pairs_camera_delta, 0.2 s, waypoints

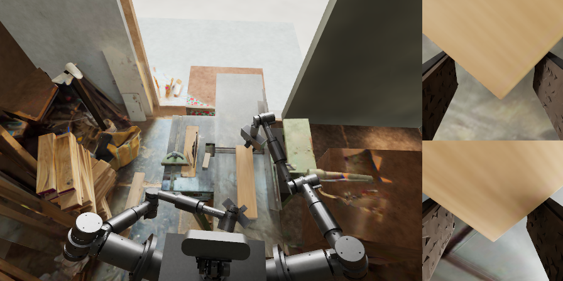R 243 40 1420, 6 47 88, -67 -64 38, 45. L 146 392 1203, 20 39 90, 65 63 -42, 48. Camera 1253, 1 -54 -84

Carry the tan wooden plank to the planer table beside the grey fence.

R: position x=-1 y=+3 z=+1 rotation rx=-0.4 ry=-0.1 rz=+0.0 grip=-4 | L: position x=+0 y=-2 z=+2 rotation rx=+0.2 ry=-0.1 rz=-0.6 grip=-7
